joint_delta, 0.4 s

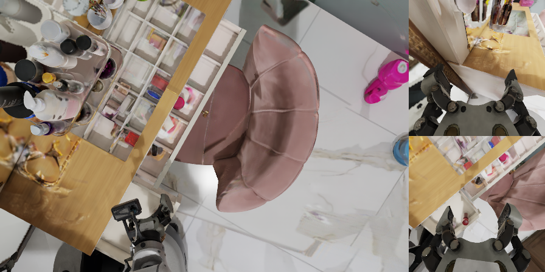R joints -84 -71 86 -124 -72 -7 83, 417 -231 282, 57 13 -81, 35 -93 10, 106. L joints 138 -82 -91 -114 87 -5 18, 258 246 221, 96 -15 -26, -15 -99 -1, 121. Camera 722 -395 1312, -11 1 -99, 0 -100 -1

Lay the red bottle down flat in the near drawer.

R632715287546639618545484
